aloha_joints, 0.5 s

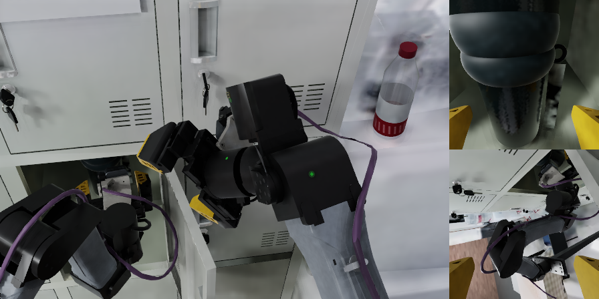R joints 15 58 91 -76 -29 53, 186 -97 590, 48 63 -61, -20 -59 -78, 92. L joints -40 135 51 82 -47 0, 447 19 281, 99 13 -2, 13 -99 -2, 93. Camera -230 -77 1112, 66 -13 -74, -16 -99 3
[-0.691, 2.348, 0.893, 1.431, -0.824, 0.004, 1.00, 0.262, 1.017, 1.581, -1.329, -0.505, 0.931, 0.99]

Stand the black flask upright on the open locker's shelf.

[-0.811, 2.178, 0.726, 1.342, -0.981, -0.093, 1.00, 0.262, 1.017, 1.581, -1.329, -0.505, 0.931, 1.00]
